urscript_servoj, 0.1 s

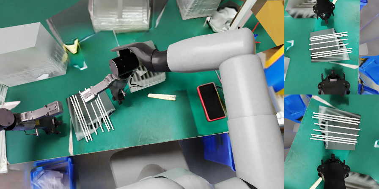R joints 90 16 -121 -80 53 26 39, 404 18 44, -8 33 -94, 98 21 0, 0. L joints -69 67 93 -91 -20 16 -59, 384 274 44, -1 -34 -94, -100 2 0, 0. Camera 142 -52 860, 28 -5 -96, -34 -94 -5
servoj([1.5750, 0.2859, -2.1060, -1.3883, 0.9287, 0.4457, 0.6806]) # right
rq_move(255) # right
servoj([-1.2105, 1.1657, 1.6255, -1.5956, -0.3465, 0.2732, -1.0385]) # left
rq_move(255) # left

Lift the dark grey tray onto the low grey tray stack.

servoj([1.5766, 0.2846, -2.1076, -1.3882, 0.9287, 0.4442, 0.6821]) # right
servoj([-1.1974, 1.1545, 1.6258, -1.5948, -0.3585, 0.2815, -1.0156]) # left
